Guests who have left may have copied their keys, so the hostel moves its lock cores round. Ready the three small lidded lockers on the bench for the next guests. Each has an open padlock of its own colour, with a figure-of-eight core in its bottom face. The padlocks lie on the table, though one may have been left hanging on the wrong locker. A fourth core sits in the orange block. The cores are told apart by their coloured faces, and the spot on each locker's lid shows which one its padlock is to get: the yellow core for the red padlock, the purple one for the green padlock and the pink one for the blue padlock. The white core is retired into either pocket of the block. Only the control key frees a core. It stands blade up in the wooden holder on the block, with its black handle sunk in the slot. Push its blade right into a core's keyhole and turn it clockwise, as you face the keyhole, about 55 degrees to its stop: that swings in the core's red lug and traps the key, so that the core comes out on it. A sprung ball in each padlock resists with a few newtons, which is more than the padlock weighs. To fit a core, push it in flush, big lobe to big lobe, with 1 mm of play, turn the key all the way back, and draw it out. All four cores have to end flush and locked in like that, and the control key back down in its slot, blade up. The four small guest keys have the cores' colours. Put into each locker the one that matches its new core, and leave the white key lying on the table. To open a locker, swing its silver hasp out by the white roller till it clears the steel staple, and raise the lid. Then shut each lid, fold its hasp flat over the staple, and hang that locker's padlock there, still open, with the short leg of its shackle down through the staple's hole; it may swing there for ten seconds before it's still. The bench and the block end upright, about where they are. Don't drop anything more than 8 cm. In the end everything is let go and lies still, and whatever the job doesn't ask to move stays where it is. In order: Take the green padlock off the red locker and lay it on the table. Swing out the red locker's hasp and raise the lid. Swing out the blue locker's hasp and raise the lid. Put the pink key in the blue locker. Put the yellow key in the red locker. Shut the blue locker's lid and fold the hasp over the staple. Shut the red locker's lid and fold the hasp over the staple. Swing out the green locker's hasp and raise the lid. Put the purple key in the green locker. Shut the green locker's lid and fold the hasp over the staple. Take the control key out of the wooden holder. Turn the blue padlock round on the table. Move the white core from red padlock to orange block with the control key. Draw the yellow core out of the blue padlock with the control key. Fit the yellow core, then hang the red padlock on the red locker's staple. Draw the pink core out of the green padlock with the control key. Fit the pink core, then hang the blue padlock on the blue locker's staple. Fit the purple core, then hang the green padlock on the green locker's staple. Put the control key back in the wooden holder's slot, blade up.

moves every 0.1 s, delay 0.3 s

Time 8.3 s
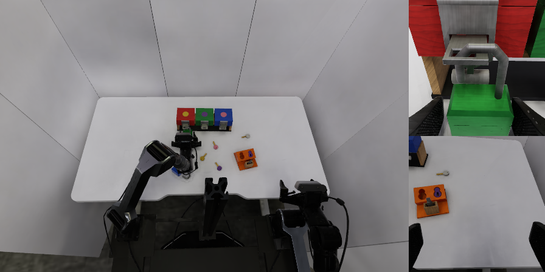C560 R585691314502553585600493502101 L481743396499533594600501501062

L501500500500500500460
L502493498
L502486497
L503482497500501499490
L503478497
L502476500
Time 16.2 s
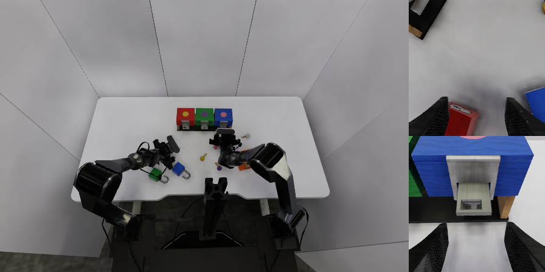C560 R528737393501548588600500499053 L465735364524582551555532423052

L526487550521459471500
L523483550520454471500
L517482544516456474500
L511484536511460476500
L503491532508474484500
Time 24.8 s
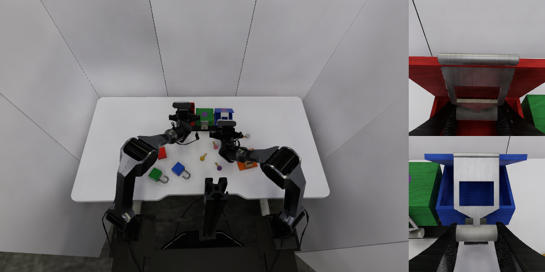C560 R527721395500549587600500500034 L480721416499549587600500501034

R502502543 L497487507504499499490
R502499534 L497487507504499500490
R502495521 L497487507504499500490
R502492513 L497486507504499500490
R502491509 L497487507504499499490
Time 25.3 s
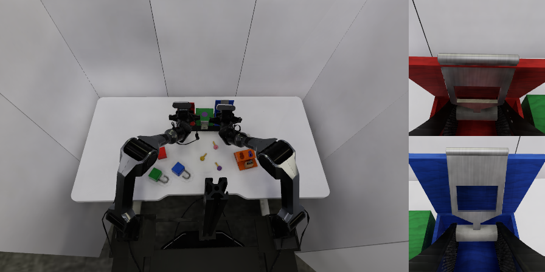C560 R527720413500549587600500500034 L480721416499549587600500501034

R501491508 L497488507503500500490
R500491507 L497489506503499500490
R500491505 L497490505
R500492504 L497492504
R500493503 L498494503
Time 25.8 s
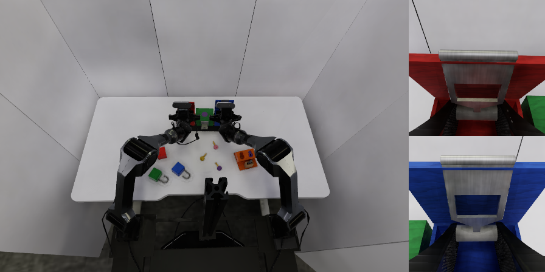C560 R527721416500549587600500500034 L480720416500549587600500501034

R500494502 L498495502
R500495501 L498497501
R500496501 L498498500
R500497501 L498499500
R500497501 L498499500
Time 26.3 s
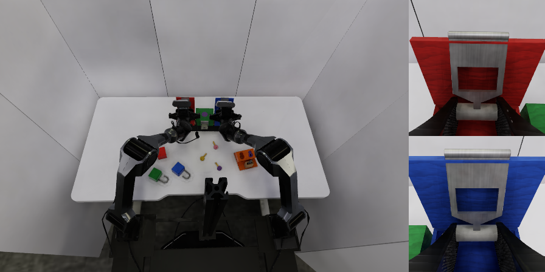C560 R527720417500548588600500500034 L480719417500548588600500501034

R500497500
R500498500
hold
hold
hold
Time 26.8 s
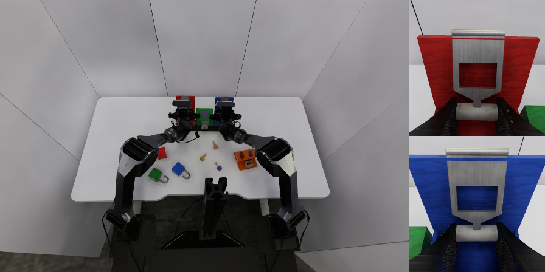C560 R527720417500548588600500500034 L480718417500547588600500501034

hold
R500496501 L499500501
R500494502 L499499502
R500495502
R500496501
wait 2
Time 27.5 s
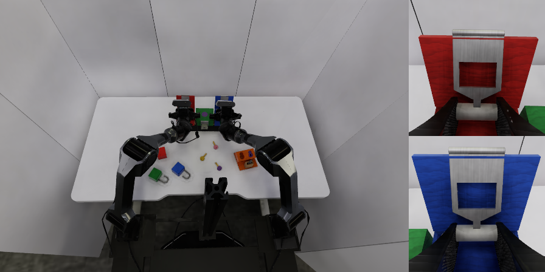C560 R527719417500547588600500500034 L480718417500547588600500501034

hold
hold
hold
hold
L500501499500500500519
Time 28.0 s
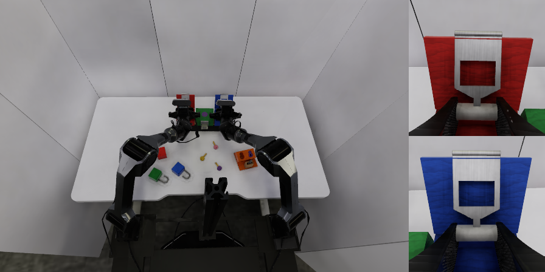C560 R527718418500547588600500500034 L480717418500547588600500501034

L500501499500500500519
L500501499500500499516
L501503499
L502504499499500497500
L502504498499500497500
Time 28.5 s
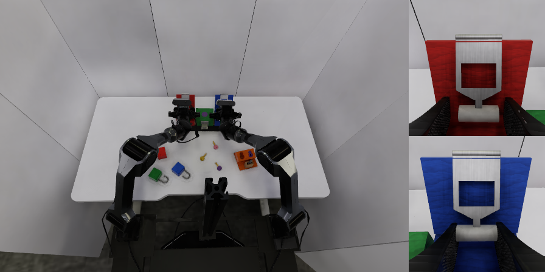C560 R527718417500548588600500500034 L479717418499546589600502500050

L502504498
L502500489
L503496479
L502492474
L503489473
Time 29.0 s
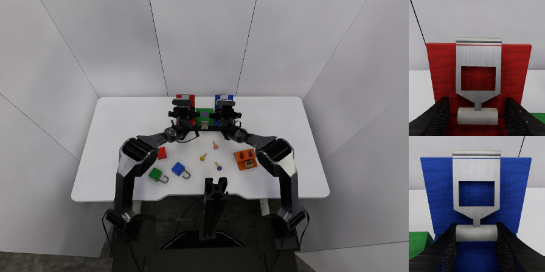C560 R527718417500548588600500500034 L479716418499545589600500501051

L501493482
L499498490
L499502496
L499503497
L499503497
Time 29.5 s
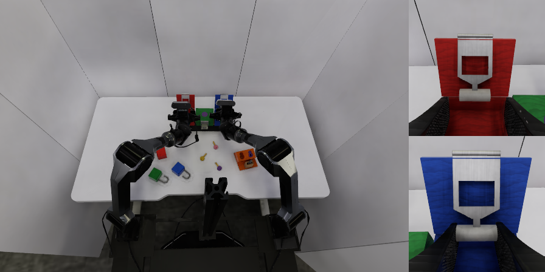C560 R527718417500548588600500500034 L480712410501546589600500499051

L499503497
L500502497
L500501498
hold
hold
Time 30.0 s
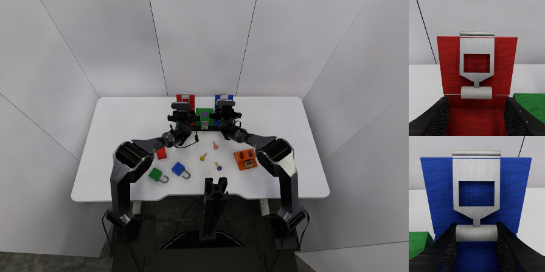C560 R527718417500548588600500500034 L480712410500546589600500500051

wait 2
R498501499
R497502497
R498502498
R499502498
R499501498
R499502498
R499502498
R499502498
R499502499
R499502499
R500501499500500500519
R500501499500500500519
R500501499500500500515
R502504499
R504505500
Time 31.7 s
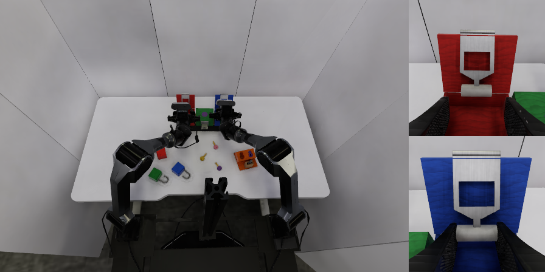C560 R526718417500547588600500500043 L480713409500546589600500500051

R504505500
R504505500
R503500490
R502495480
R501491468500496499500
R497488461502492499500
R493493459501485506500
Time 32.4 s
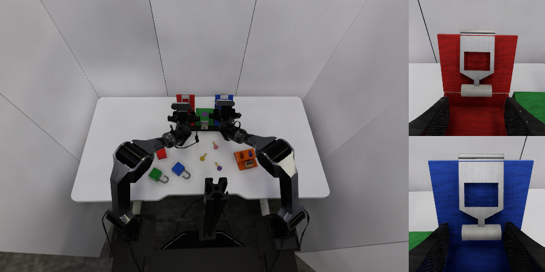C560 R526717416499547588600500501051 L480713409500546589600500500051

R490498461500479513500
R484504463492478520489
R482509465485480523489
R490516467476489520494
R500523469470498516500
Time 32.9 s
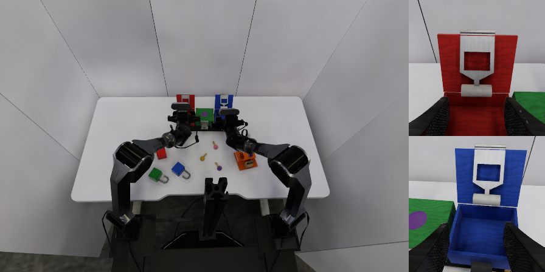C560 R525712401481544588598508517049 L480713409500546589600500500051

R503525472468503510500
R501524474468505508500
R490520473469504506500
R482517472468505505500
R489519475470511497500
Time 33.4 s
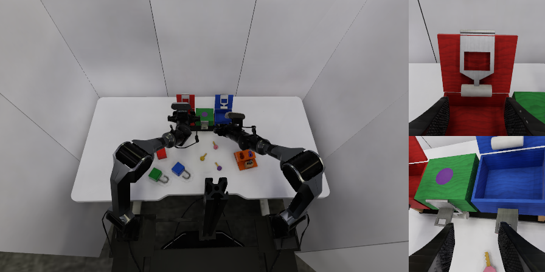C560 R522718389461563567591537518041 L480713409500546589600500500051

R498524478473515488500
R502530479477523477500
R503530479481527469500
R499527483491526467500
R498523487500523469500
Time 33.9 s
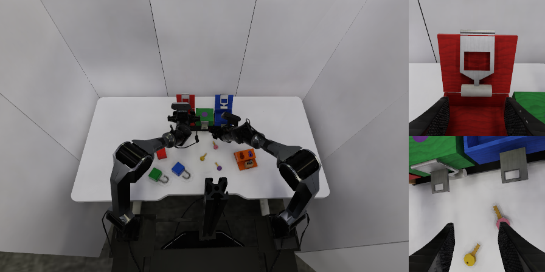C560 R518724380470585544592538490041 L480713409500546589600500500051

R503523495503515479500
R508525502502509488500
R509519504500505494500
R507512503499503497500
R505506501
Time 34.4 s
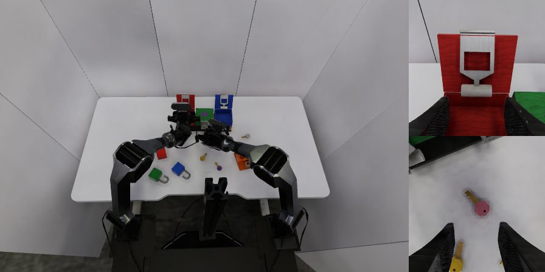C560 R515732375513590541593504463041 L480713409500546589600500500051

R504504501
R504504501
R504504500
R503504500
R501503500
R501502500
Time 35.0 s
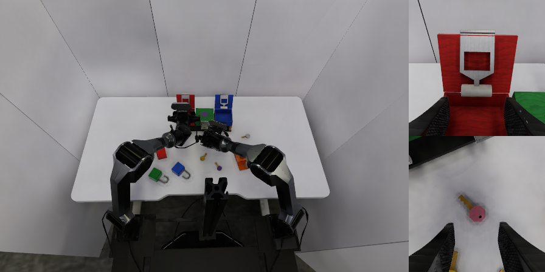C560 R517735376516590540592501461041 L480713409500546589600500500051

hold
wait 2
R502509502
R503518505
R504527508
R504532509
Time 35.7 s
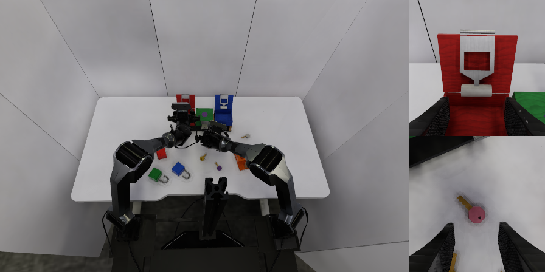C560 R517737376517590540592500460041 L480713409500546589600500500051

R504532507
R504530506
R503520503
R501511500
R500505498
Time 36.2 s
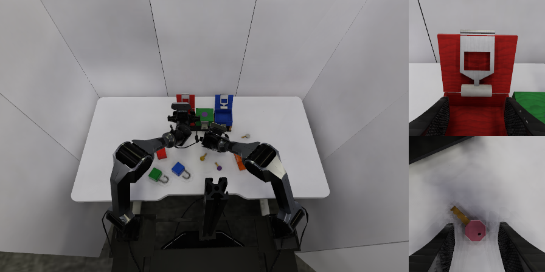C560 R519745380518590540591500459041 L480713409500546589600500500051

R500503497
R501503497
R501503497
R500503497500499499460
R500501498500500499460
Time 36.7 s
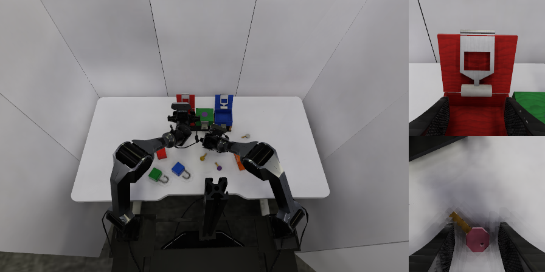C560 R519750381517590540591501459041 L480713409500546589600500500051

R500500499500500500474
R500501500500500500477
R499501500500500500477
R500500499500500500477
R500490499 L502499495500507503500
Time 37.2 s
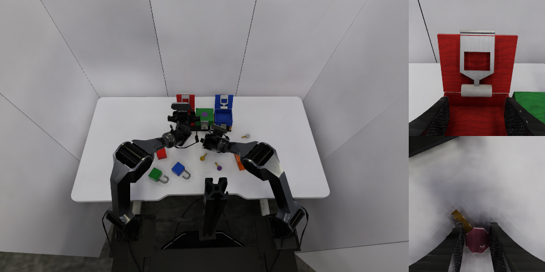C560 R520750381518590540591500459024 L480713409500546589600500501051

R499479499 L504498491501514506500
R500463500500495499490 L510504474498527510500
R502448501499492499490 L516510460494537512500
R507432508497480498490 L516516453488537513488
R512421514495471498490 L515520452483534513488
R517422531497471500490 L517519457482530512494
R518427543499476503490 L519517461483529510500
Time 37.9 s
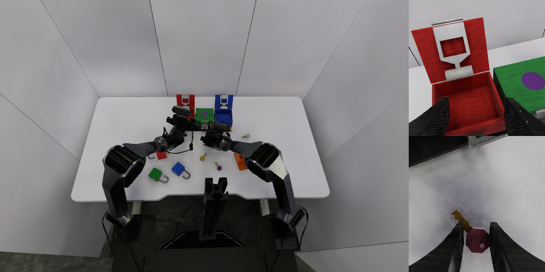C560 R520741380516590540594498466024 L483713400521550584595510471049

R516442551503485503490 L523515461484532510500
R513455552506490502490 L527512460486535509500
R507482538505495501490 L526515454486541512500
R502505524502497500479 L522521448485546516500
R499509511500498500479 L510531451485543519500
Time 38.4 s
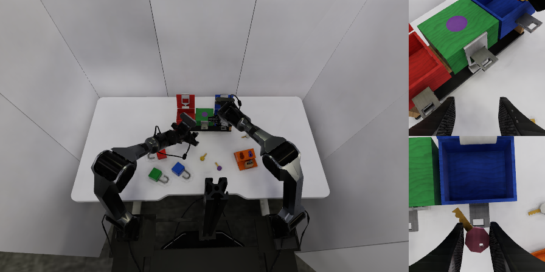C560 R526714396502591541600499496023 L492720382544571555572509431040

R497503506501499501479 L498538457486538521500
R496495505502499502490 L498537473491524515500
R495492504502499502490 L503533486495513508500
R496492504502499502490 L504521495497505503500
R496492504502499502490 L503511499
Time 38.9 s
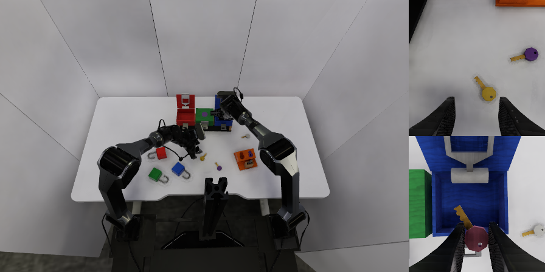C560 R528716403503591542600497499022 L498728366548586517527504404040

R497494503 L502504501
R498496502 L503502501
R499498501 L503502501
L502501501
hold
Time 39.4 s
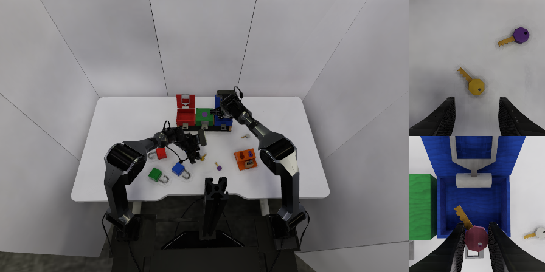C560 R527714404501590543600499499022 L497735362543590508516501401040

hold
hold
hold
hold
R500507503 L503510499
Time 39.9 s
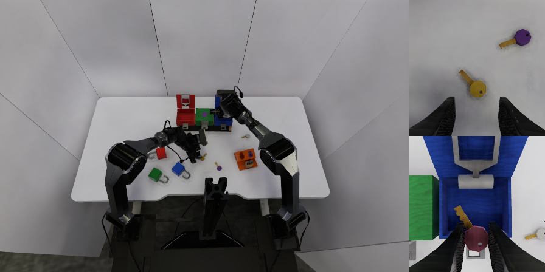C560 R527714404501590544600499500022 L498736362543590508516501401040

R500515507 L506519500
R500524510 L509527501
R501532511 L510531502
R501532510 L509529502
R501530509 L508527502502499500500
R502521505 L505517502
R502513502 L502509501
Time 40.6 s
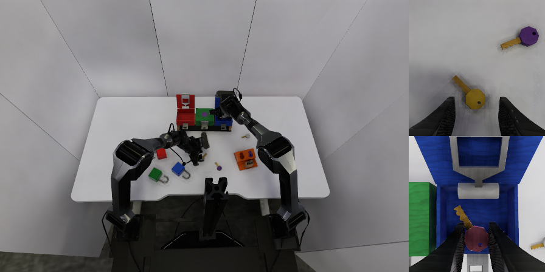C560 R526720408500590544600500500022 L501745362543590506516499401040

R502507500 L499503500
R503505499 L498502500
R503505499500501499514 L498502499
R502505499499500499512 L498502499
R502505498499500500509 L498502499
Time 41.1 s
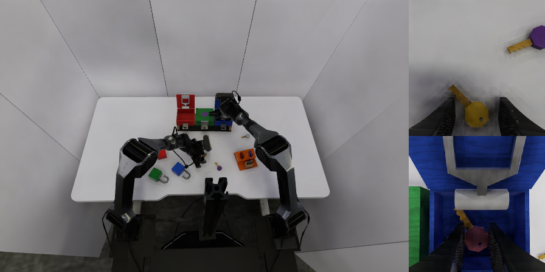C560 R526725410499590544600500501022 L503750363543590508516501401040

R501503498 L498501498
R501502499 L499501499
hold
R498489495 L500500500500500500460
R497479490 L500500500500500500460
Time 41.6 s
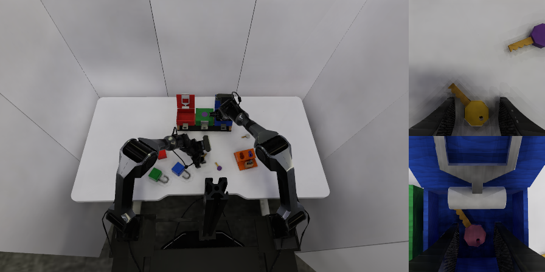C560 R527727409500590544600500500032 L503750363543590508516501401040

R497466485 L500488500500500500475
R499455481 L500477500500500500479
R498462484501492510500 L493464510498490500479
R497472490503483520500 L487455521497480500479
R495483495511479527500 L478446537496464499490
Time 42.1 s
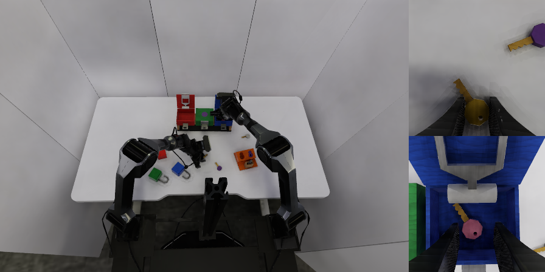C560 R528723408501590544600500499032 L503750363543590508517501401022

R494488499519480529500 L470441549496453499490
R489486502526487523500 L466439556497446499490
R486481506529493517500 L465438558498444499490
R494483508526502507500 L466443557500444500490
R504489508523509499500 L466447556501443501490
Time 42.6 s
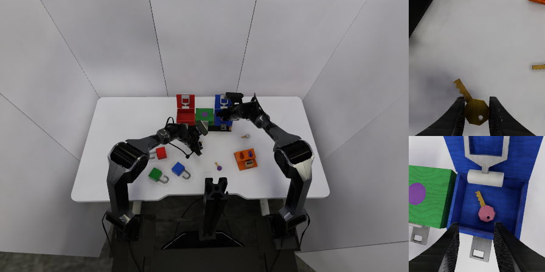C560 R527715403470583546595524519032 L498734371539590517547497412022

R504490507520512496520 L467461552503447502490
R500488506519511495520 L467475548503450502490
R498485505519513493510 L475496536503465502490
R498485503519516490500 L482510525502479502490
R503495497513521485500 L488509515501491502490
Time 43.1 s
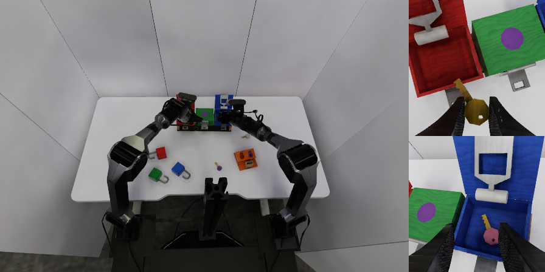C560 R526714405464560572593525526046 L485711396513590541597497476022

R507507492507524481500 L492503509501496502490
R509514501502518486500 L494495507502498501490
R507512513500510493500 L494492507503498500490
R503505515501504498500 L494493506502498501490
R501499510 L494493506502498501490
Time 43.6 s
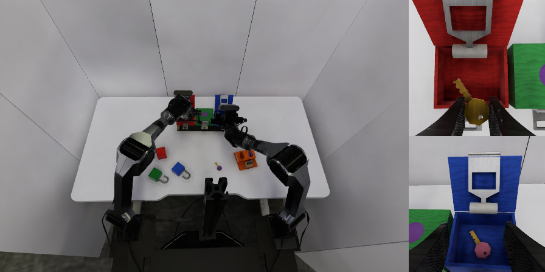C560 R526712405493547588600504506052 L481715403501591542600500498022

R500497505 L495494505
R499496503 L496498502
R498496503 L498500500
R498496503
R499497503
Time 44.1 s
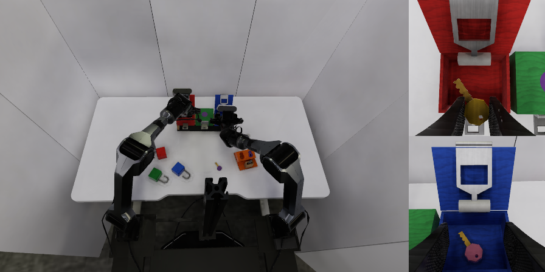C560 R527715408500547588600500500052 L480713404500590544600500500022

R499498501
hold
hold
hold
hold
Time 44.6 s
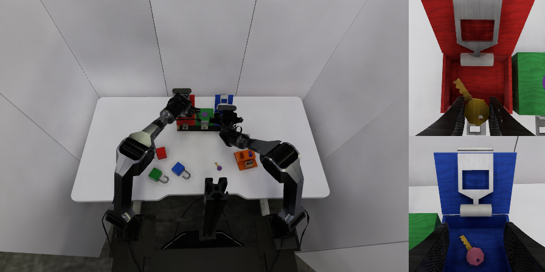C560 R527714409500547589600500500052 L480713404500590544600500500022

R500504509 L500509503
R501508517 L500517507
R501510523 L501525510
R500511524 L501530512
R498508515 L501529512
R496504507 L501527511
